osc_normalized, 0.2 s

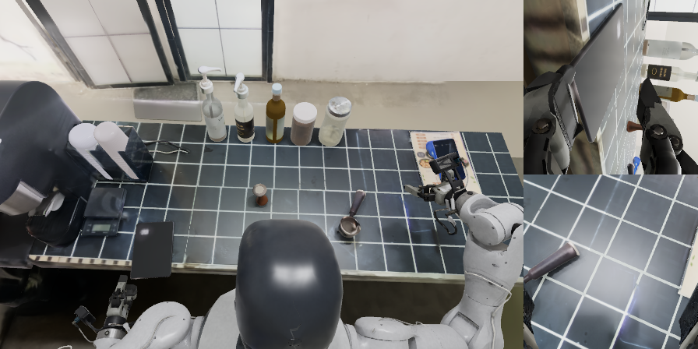R 456 -436 243, 75 33 -57, 40 -91 1, 121. L 144 472 48, 95 12 -30, 30 -2 95, 46. Camera 16 22 1070, 46 3 -89, 5 -100 -1

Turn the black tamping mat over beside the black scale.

[0.000, 0.000, 0.000, 0.000, 0.000, 0.000, -1.00, -0.063, -0.136, -0.083, 0.006, -0.211, -0.006, 0.25]
